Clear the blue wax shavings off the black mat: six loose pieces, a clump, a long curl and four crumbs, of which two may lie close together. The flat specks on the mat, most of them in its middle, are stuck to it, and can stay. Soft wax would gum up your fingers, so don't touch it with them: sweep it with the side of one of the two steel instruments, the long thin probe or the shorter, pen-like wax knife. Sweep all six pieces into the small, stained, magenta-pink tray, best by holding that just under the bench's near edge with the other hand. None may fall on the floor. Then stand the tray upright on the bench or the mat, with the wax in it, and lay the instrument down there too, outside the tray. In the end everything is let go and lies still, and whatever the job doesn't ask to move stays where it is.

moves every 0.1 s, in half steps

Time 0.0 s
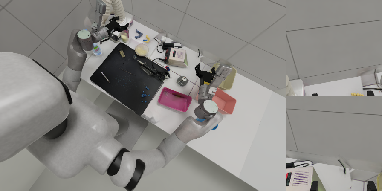C576 R581646324528528592596502471070e518663209 L469647400564526573575500434070e381672304

R496510484498502502462 L504518483500510502460
R490522471496502503462 L506536467503518504460
R486532459494504503473 L504554457503522508460
R484536456495504505492 L505560451501526508475
R484532460495502505500 L502554457501522508487
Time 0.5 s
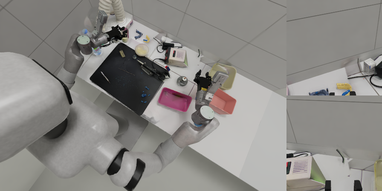C576 R579651317529532590595503468033e513664203 L471656391575526561563504422020e371671301

R486532459495502505500 L501556460501522508495
R484534458495504505500 L506560453501526508500
R485532462494504503500 L503556459501522508500
R484534458495502505500 L501556460501524510500
R485536450495504505500 L500560454502528512500
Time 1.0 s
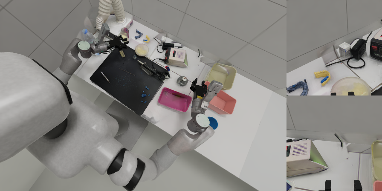C576 R575658307530536588594505466033e506665195 L473668379585530544543509410017e360667301

R487530461496504503500 L496548468499520510500
R482534460494502503500 L494546471500520512500
R483538450495504505500 L495548464500526516500
R482544440493506505500 L491554465499530522500
R478548440493504507500 L490546469501530522500
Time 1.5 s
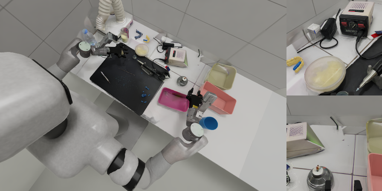C576 R572667295532541585592506462033e497664186 L471680370588542523520512403017e353661306

R478546438493504507500 L485536478501528524500
R480546438493506505500 L483536480500526526500
R478546440493504505500 L482528488501524526500
R476548439491504507500 L481526491500524526500
R480546440491506505500 L481520494500522526500
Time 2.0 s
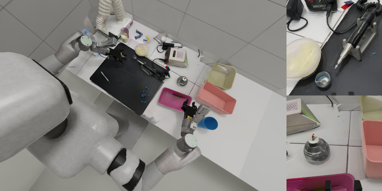C576 R567678281534548581590508458033e486660177 L467689364579561502494512401017e351653318

R481538448495504505500 L482516498501520524500
R485530462497502504500 L486510500502514518500
R493516479 L484512500501516520500
R497506492 L481516494499520524500
L488508504500512516500
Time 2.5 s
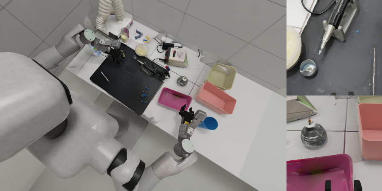C576 R565682275534550580590508457033e481657173 L463692362566575490476508403017e354647327

L490506503500510514500
L486510498500514518500
L486508500500514518500e512468533
L492504503501506510500e503470526
L491504505501506510500
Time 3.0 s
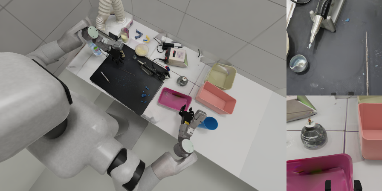C576 R565682274534550580590508457033e481657173 L460695361555582484466504406017e357642333

L488508500500510512500
L490508499500512514500
L492508499500512514500e516472526
L498502500501506506500e507474519
L497498506
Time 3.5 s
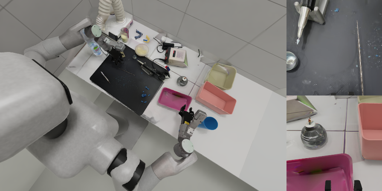C576 R565682274534550580590509457033e481657173 L458697360546586480459501409017e359638337

L499498504
hold
hold
R506510503498500500500 L498506486
R513520508494500501500 L496514470
R520528513494498503500 L492524457498502502500
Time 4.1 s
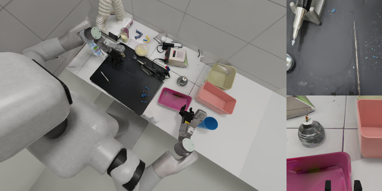C576 R566685275533552579590508456033e483658174 L458698357546586480459501409017e358638336

R520524515494498503500 L492524457e483490496
R518522514 L493522461e484488498
R512512511 L491514477
R507516509498498500500 L496514488
R507518509 L497518492500502500500
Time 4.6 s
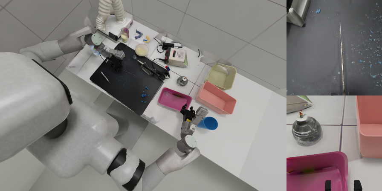C576 R569690277532555578590509457033e487659176 L457702351546586480458501409017e355637335

R507518509 L499520494
R505510507 L500514498
R503510506 L500512498
R503512508 L500514498
R503514508 L500516498
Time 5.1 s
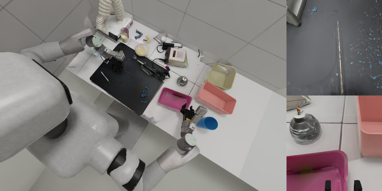C576 R570693279531555578590509457033e489660177 L457705350546586479457501410017e355638335

R505514507 L502516500e505496505
R505508505 L500510500e503492506
R503504504 L498504502
L499500504
hold
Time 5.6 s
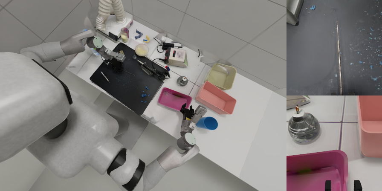C576 R570694279531555578590509457033e489660178 L457706350546586479457501410017e356637336

hold
R500504502 L498506502
R500508502 L498510502
R500506500 L498508500
L500506498
L500504498
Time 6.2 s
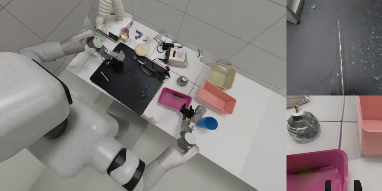C576 R570695279531555578590509458033e489660178 L457707350546586479457501410017e356637336

L500504498
L500504498
L500504498
L498504498
L498504498
L498504498
L498504500
L498504500
L498504498
L498504498
R500504500 L498506498
R500506500 L498508498
R500504500500500500467 L498506498500500502484
R500502500500500500467 L498506498500500502484
R500500500500500500479 L496504501500498502492
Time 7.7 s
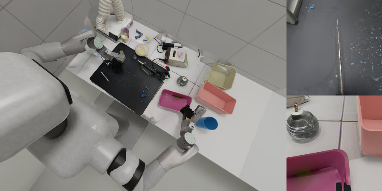C576 R570696279532555578590508457003e489660178 L457708350546587479457501410003e356638336

L498502502
hold
hold
hold
R498492498 L500496500
R496484497502500500499 L502490500
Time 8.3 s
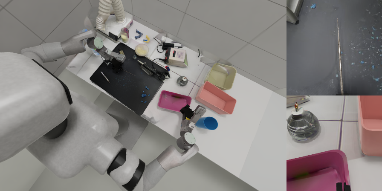C576 R570695279531555578590508457002e489660178 L457708350545587479458501409003e356638336

R495466493506500497499 L511480494
R492456489508500497499 L523470491
R493462491505500495499 L527470488
R495476495 L521480491
R496484497504500497499 L517486492
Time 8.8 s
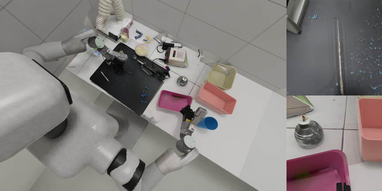C576 R568688278533551580590508458002e486659176 L460704348545587479458500409003e358638337

R497484494 L517486492
R497484494 L517486494
R497482496502500500499 L517486494
R498488498 L511488494
R500494498 L508490497
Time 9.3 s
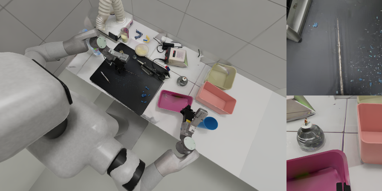C576 R568685277533550580590508458002e485659175 L463703347545587479458500409003e360638337

L504492499
L504492499
L504494499
L504494499
L502494500
L502496500
hold
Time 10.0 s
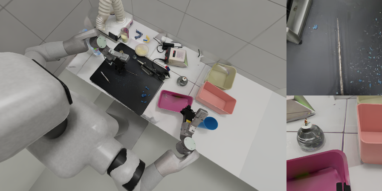C576 R568685277533549580590508458002e483658175 L464702347545587479458501409003e361639337

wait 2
R481500480508506499499 L515500490
R464502458518512498499 L530500480500502500498
R450512442518516500499 L541502472
R447516438516518500499 L541502472500504498498
R447512438516516500499 L541502472
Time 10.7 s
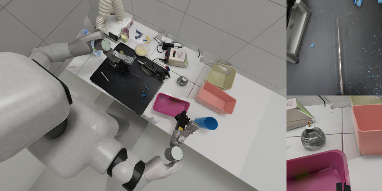C576 R559684267543536583586512451002e464653173 L471702341545587479456501410003e366641338

R466512458508510501499e454454470 L524502485
R468512458506510501499e468446460 L526502484500502500498
R453508454508506497499 L532504484
R446514441508510499499 L541504474500504500498
R464514458504508501499e474448473 L526502482
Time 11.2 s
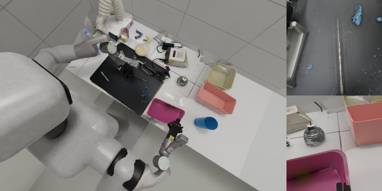C576 R550685256550528582582515444002e451641168 L479702337545586478454501411003e373644339

R466514458502506502499e487442463 L524502483
R453512452504504497499 L530504482
R447516438504508499499 L539504475500502500498
R464514456502506502499e491448477 L526502484
R466516458502504502499e508448467 L526502484
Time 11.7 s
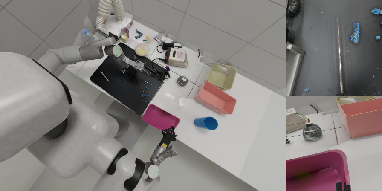C576 R541686245555523580579515441002e446629163 L486702332545587477453501411003e380646339

R455520454502502500499 L532504482500502500498
R450528440502504500499 L541504472
R466518458e509462479 L526502484
R468522458e523464473 L526502482500502500498
R456526456500500500499 L532504482
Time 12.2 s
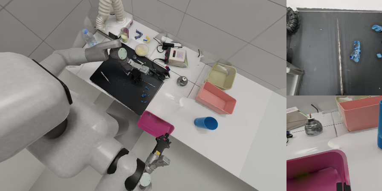C576 R532689234557520580579515440002e447620158 L493703327544586476452501412003e386648338

R450534442502502502499 L541504472500504500498
R471522464e516484486 L524502485
R473524463e524482481 L509502495
R460528459 L501504504
R465528462 L498504502
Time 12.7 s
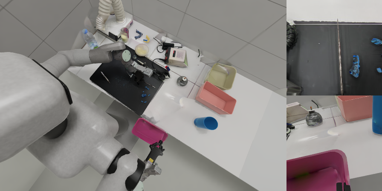C576 R524695224558519579578516440002e448616156 L497703324544586476451501413003e391648338

R473540477493500505499
R474556483489500506499e513508494
R479572493483502510499e517514494
R485576506482498513499
R489560510485498510499
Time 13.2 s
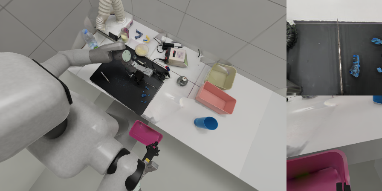C576 R519710221556534576577514438002e450618156 L497703324544586476451501413003e391648338

R491562509485500510499
R491570509483502512499e518522498 Le501492506
R491570511483502512499e524522495 Le501492506
R486562528483498510499
R484556545485498508499
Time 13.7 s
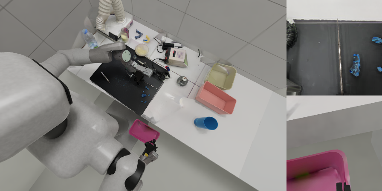C576 R516727224552551569575511435002e453624156 L497703324544587476451501413003e391648338

R488536544493500507499
R489512556e514518500
R487500568e516516500
R484494575
R481494571
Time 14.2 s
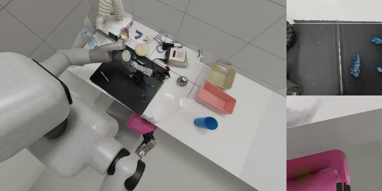C576 R513730237550554567575511435002e454628157 L497703324544586476451501413003e391647339

R477494566
R476494560e511518505
R485496538e524512495
R482498529
R479498523
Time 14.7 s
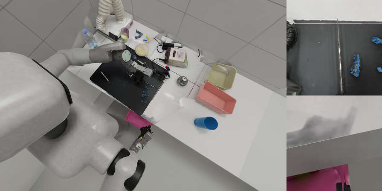C576 R508729247551554568575512435002e455631159 L497703324544586476451501413003e391647339

R477498523
R483498521e514506496
R486498516e521506493
R486496516
R488496516
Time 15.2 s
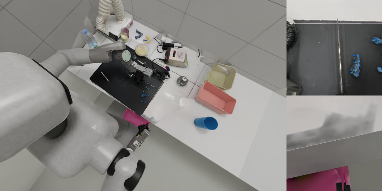C576 R504729250551554568575512435002e456632158 L497703324544586476451501413003e391647339

R488496516
R490498513e512506498
R493500509e514506496 Le503492506
R497498506 Le503492506
R499498504
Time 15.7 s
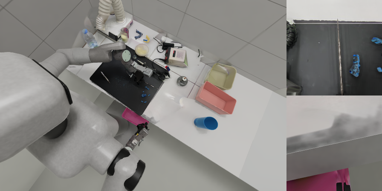C576 R502729252551554568575512435002e457633158 L497703324544586476451501413003e391647339

hold
hold
hold
hold
hold
hold
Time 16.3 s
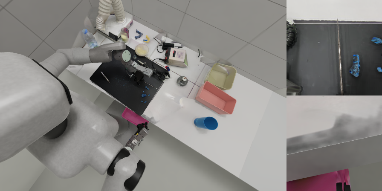C576 R502729252551553568575512435002e458633158 L497703324544586476451501413003e391647339

hold
L502510498
L501520496
L491524479
L483522464
L473512451
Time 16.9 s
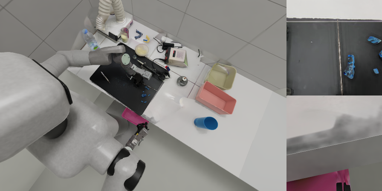C576 R502729252551553568575512435002e458633158 L496707321544586476451501413003e389649337

L469506448
L468502444
L470500443
L470500443
L468500446
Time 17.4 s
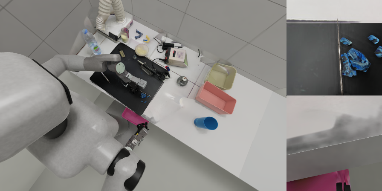C576 R502729252551553568575512435002e458633158 L488707308544586476451501413003e383653334

L468500446
L468500446
L470500443
L468500444
L468500444
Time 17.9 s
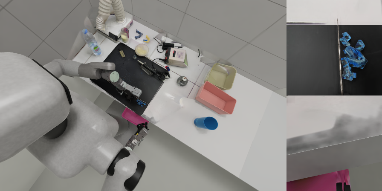C576 R502729252551553568575512435002e458633158 L481707296544586476451501413003e377656329

L468500444
L469500448498506502498e488500498
L469500452498514502498e491488509
L473500465502520500498
L475498467502526498498
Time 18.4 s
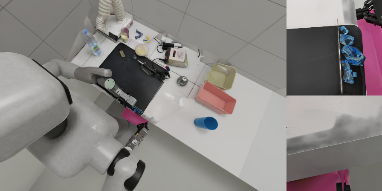C576 R502729252551553568575512435002e458633158 L474707284541587471442500418003e375655330

L476498471500528500498
L476498475500528500498
L479498477502528500498
L479498479502524500498
L488496485502516500498
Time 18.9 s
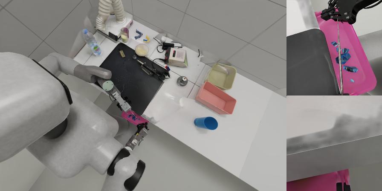C576 R502729252551553568575512435002e458633158 L468707278533587463425500433003e376650335

L493476493502508500498e511480519
L497456494500506500498e513476520
L500466498
L502486500
hold
